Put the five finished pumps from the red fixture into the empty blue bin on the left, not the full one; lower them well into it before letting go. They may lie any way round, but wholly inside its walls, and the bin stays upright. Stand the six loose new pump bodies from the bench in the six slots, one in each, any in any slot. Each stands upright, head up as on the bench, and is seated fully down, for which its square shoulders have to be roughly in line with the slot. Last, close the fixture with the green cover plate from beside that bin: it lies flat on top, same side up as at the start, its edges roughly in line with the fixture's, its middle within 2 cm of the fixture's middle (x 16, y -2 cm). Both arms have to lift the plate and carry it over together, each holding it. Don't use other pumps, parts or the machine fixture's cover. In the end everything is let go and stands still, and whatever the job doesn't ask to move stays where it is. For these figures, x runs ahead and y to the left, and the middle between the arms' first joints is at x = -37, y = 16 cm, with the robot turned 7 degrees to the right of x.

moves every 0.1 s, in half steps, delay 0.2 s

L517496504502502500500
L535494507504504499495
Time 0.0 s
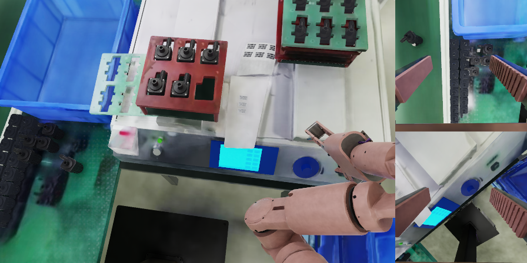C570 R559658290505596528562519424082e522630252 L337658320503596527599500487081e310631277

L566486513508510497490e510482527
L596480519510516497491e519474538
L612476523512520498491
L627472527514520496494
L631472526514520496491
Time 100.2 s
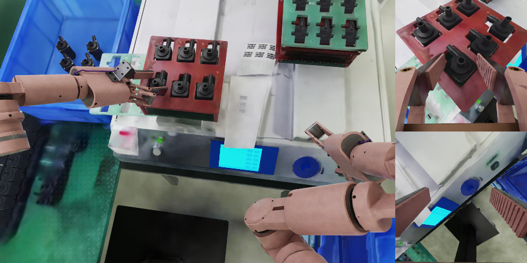C570 R559658290505596528562519424082e522630252 L467646331556572542562498421049e367620281

L500498500500498498513
L500500500500498500511
hold
hold
hold
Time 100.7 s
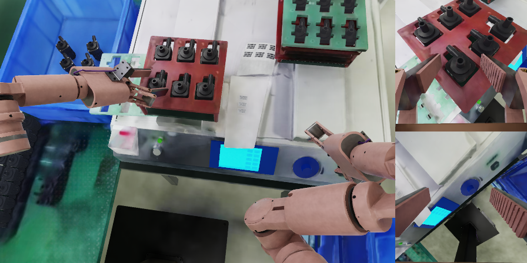C570 R559658290505596528562519424082e520631251 L466646332556571543562498422060e367620281

R489506506502490498487 L495488497
R475510510503482495487 L493476495
R450520517507466491479 L485462492506504499500
R431528526509450489487 L478452489510508499500
R411534528512442486480 L462472489526520498493
R397536532516438484487e446534415 L450490491544530496493
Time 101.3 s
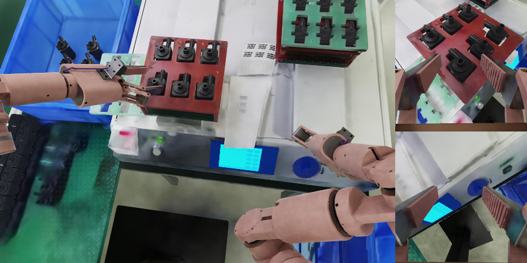C570 R550662294503594534580518443058e515635243 L463638330557569544560501420060e361622281

R389536528518444487480 L440514490552532499487
R386534526521448489488 L434528489557532504491
R382530520523458495481 L433542485560524510487
R379524517524468501487e507534390 L435550483558518512491e392570418
R378516509524482511492e521530388 L442558476555514517486e415568399
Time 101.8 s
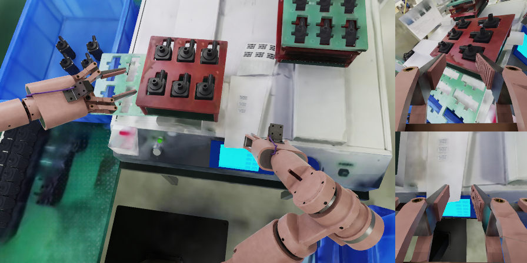C570 R517670304491583555599513497025e503642216 L447640327572541556533551421041e333637274

R381510504525490517500 L443566480553506521491
R386502496522504529500 L448572477550502527487
R391492489520514540500e507492390 L452576474545496530491e469540389
R397490488515522548500e519492402 L456572476543494532494e486536383
R400492490512524555500 L455576478541492533500
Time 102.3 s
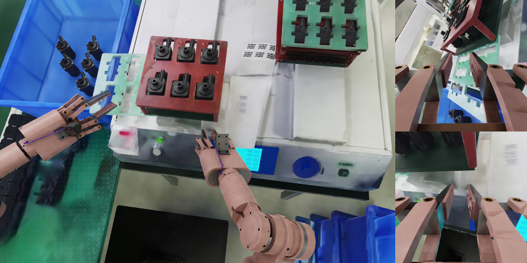C570 R486668306474562574592539500021e502643188 L433656322566525571512589457022e316649253

R403496499509526561500 L465560481534494528500
R406502507505526564500e510488458 L472550484528494524500
R409506515501526568500e524506487 L480534489519494518500e507508451
R412510522502524570500 L489522491510496513500e510506452
R425514527501520563500 L494512497505498505500
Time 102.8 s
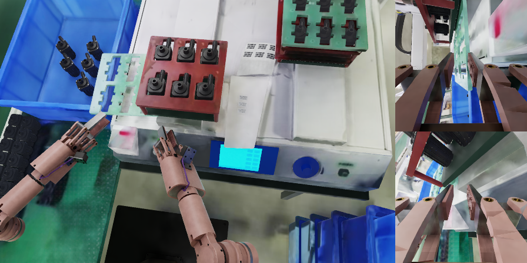C570 R463667308465538585554583486021e505641175 L425669318557519580493598482022e314653237

R437518527499516555500
R454512520499510538500
R469506512501504522500 Le507502475
R487502508501504510500 Le507502475
R496502501
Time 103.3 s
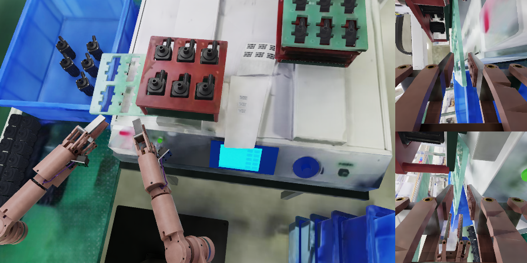C570 R448669315464521591509598481021e512646182 L425670318557519580490598484022e316653232

hold
hold
hold
hold
hold
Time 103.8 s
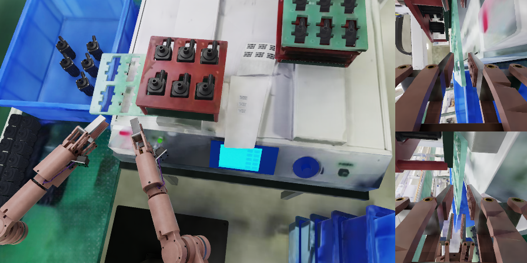C570 R447670314464521591509598481021e513647184 L425671318556519581490598484022e316654230

hold
hold
R497506510 L507504507
R493512519498498500500 L516508514498500500500
R486508530 L522504525
R485504538 L525502533
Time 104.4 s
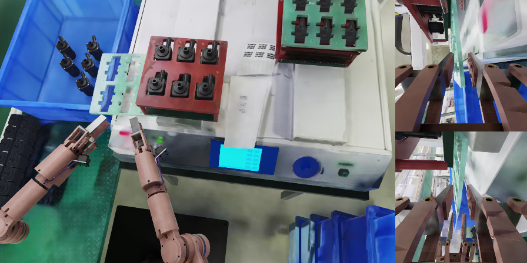C570 R446670317463521591509598481021e513647187 L426671319556519580491598483022e318654231

R487500534 L521500531
R488498528 L518498526
R493498519 L512498516
R496500513 L507498509
R499500506500500500479 L503498504500500500479
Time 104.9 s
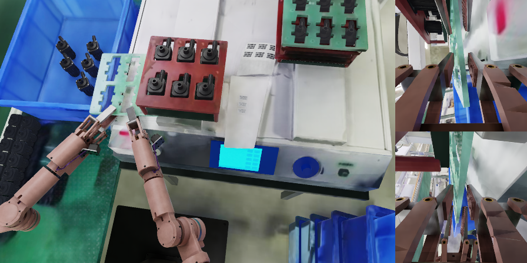C570 R443671324463521590509598481021e511647194 L431672326556519580490598483022e323654236

R500498502500500500479 L500498502500500500478
R500500500500500500488 L500500500500500500488
R500500500502500498488 L500500500500500500488
R500500500502500498488 L500502500500500500488
hold
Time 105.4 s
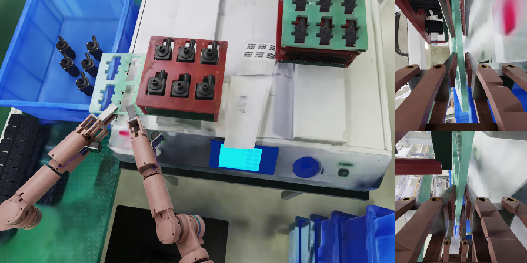C570 R443671325463521591508598481012e510647196 L432671327556519581491598483012e324654236

hold
hold
hold
R495496497505500505490 L495496497504500501490
R493492493508500511490 L493490493508500503490
R489492491512500512490 L491486491511500505490
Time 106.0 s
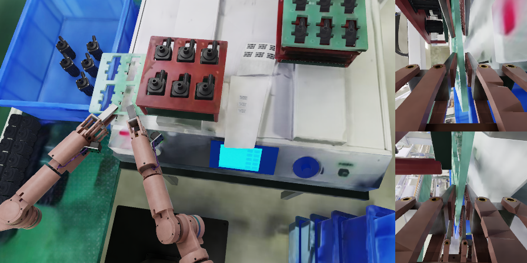C570 R443670325464519591506598482012e512648197 L431671326556518581491598484012e323654236

R486488490514500516490 L486484490513500504490
R478488489516498516490 L481484491513500504491
R472488490517500518491 L476484489515502506493
R461490495512500514492 L463486493513502504493
R449492497510500511492 L451490497509500505493
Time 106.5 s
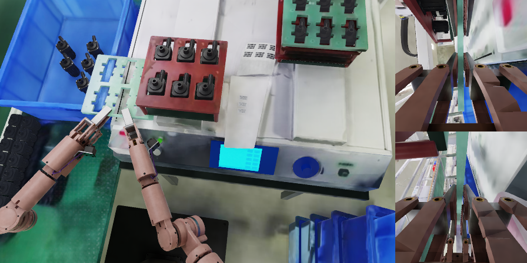C570 R438668322462501593490599495008e518649206 L427667324556511582487599495008e318653235

R456478500505500503492 L460480500504500501493
R466462505499500496493 L470466504501502496493
R484440504499502494493 L485444506501502492493
R499420504499502492493 L497428505499502490493
R509410505499504492493 L505416505501504490493
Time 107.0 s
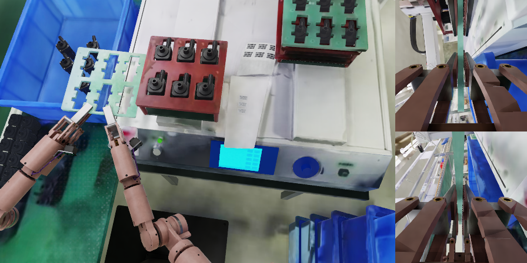C570 R429660323463497593490600499008e511646208 L417659324556507582489599499008e310652236

R515404506499504492493 L509410507500504488493
R544424500499504492493 L541426502499502490493
R572444496499504494493 L570440496499502494493
R592464493 L590462494
R606484491500504498493 L604480490501502496493
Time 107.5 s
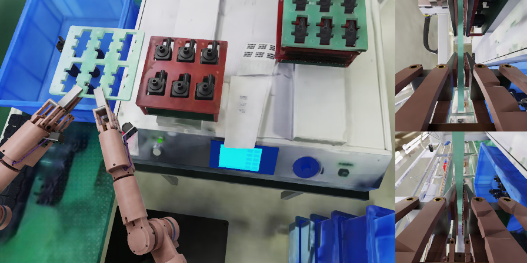C570 R440637323465501594499600498008e507645191 L428638325559503581498600498008e321653237

R608500489 L608490489e604504492
R610500489 L608494489e604496490
R606504489 L606498489500502500493
R604502490 L604496490
R583502490 L584496492
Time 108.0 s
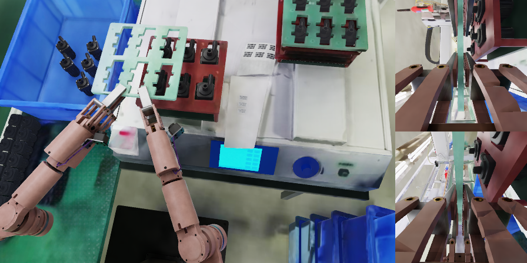C570 R468637320466502594500600498008e518648182 L457637322560502580500600498008e345652238

R568502493500502500493 L566496495
R546502496 L546496496
R530500498 L532496496
R516500498 L516498498
R504500499
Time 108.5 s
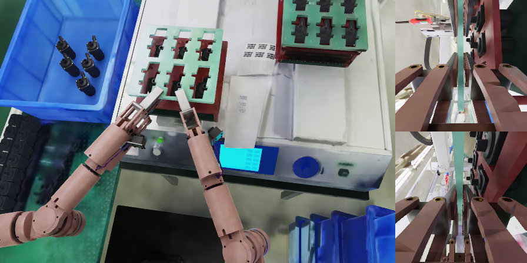C570 R482637319467502594500600498008e529650179 L471637321561502580499600498008e357649240

hold
hold
R500504500 L500506500500502500493
R500510500500502500493 L498510502
R498516500 L498516502
R498520500 L498522500
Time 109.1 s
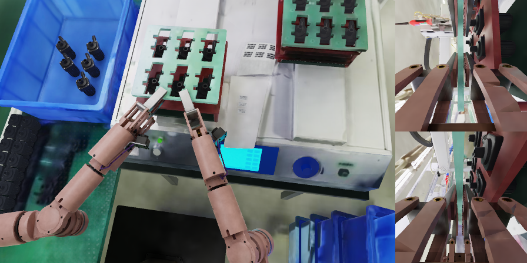C570 R482638318467502594500600498008e532650179 L471638321561502579499600498008e358649241

R498520500 L500520500
R500518500 L500518500
R500512500 L500512500
R500508500 L500508500
hold
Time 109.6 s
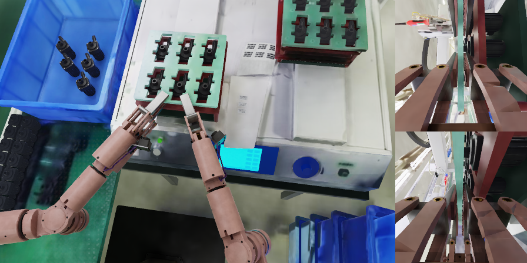C570 R482643319468502595500600498008e536651181 L471643321561502579499600498008e357649242

hold
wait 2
R500502500 L500502500
L500504500
R500502500500502502514 L500502500500502500515
R500502500500502502514 L500502500500502500515
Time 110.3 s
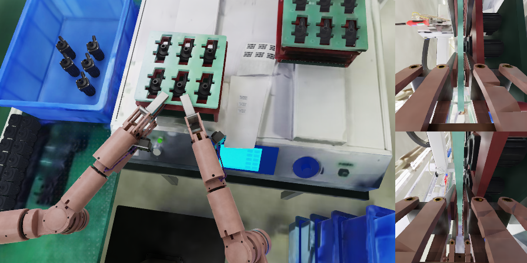C570 R483643319468501595500600499008e537651181 L471644321562502579499600499009e357649242

R498500500498500500512 L500502500500500500512
hold
Re506500503
Re508500503
hold
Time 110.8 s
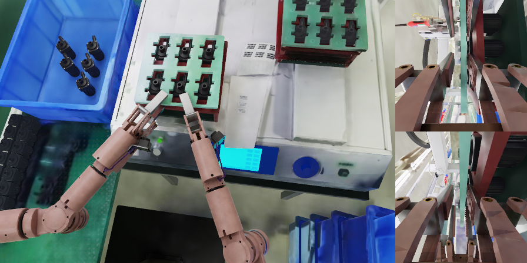C570 R482643319468501595499600498020e537651181 L471643321562501579499600499021e356649242

R504502497 L498500498
R505500493 L495500495
R506502485 L490502487
R507502479 L486502484
R509502475500504498500 L481502476
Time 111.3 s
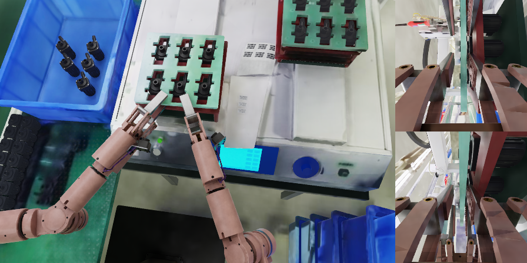C570 R483643316469501595500600498020e537650178 L470643319562501579500600499021e355650240

R510502472500508500500 L478504471e481512462
R512502470500516500500e470484458 L478502469e480512456
R512500468500524498500e449476451 L474502469
R506498473500522502505 L478502473500500500506
R501492480502516502505 L483502480500500500506
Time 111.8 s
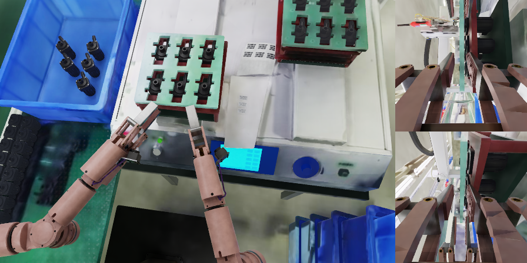C570 R487644309483502599501600498021e532647170 L464644311562501578500600499021e351652233

R496488488502506502500 L490500489e495502477
R494488497e487494494 Le501500482
R496488501
R496488501
R494488501
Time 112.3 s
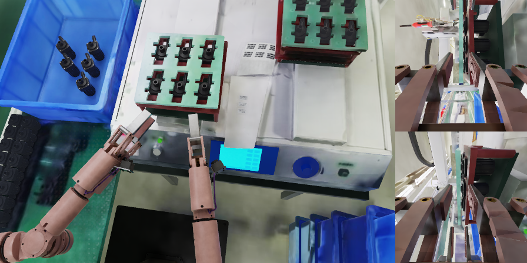C570 R488645307489503599500600497024e526644165 L462644309562501578500600499025e348653230

R496488501
R498492500
R498496500
hold
hold
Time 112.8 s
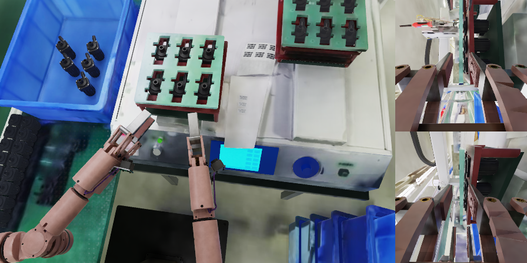C570 R487643307488502599500600498024e526644165 L462644309562501578499600499025e348653229

hold
hold
hold
hold
hold
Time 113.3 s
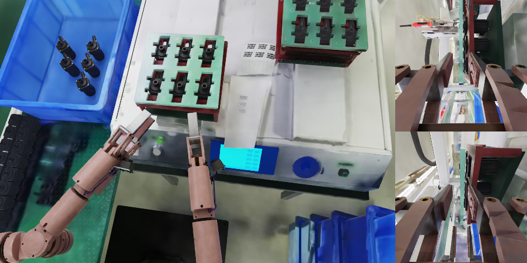C570 R487643307488501599500600499024e526644165 L462644309562501578499600499025e348653229

hold
hold
hold
hold
hold
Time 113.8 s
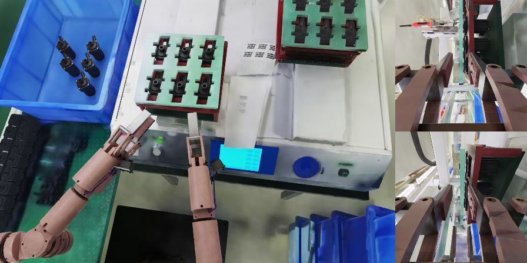C570 R487643307488501599500600499024e526644165 L462644309562501578499600499025e348653229

hold
hold
hold
hold
hold
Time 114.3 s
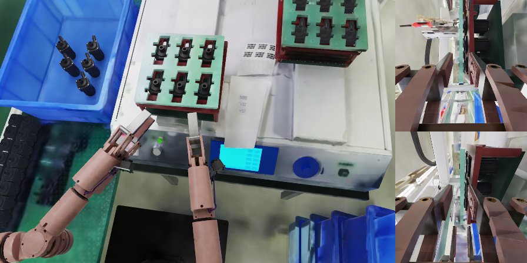C570 R487643307488501599500600499024e526644165 L462644309562501578499600499025e348653229

done
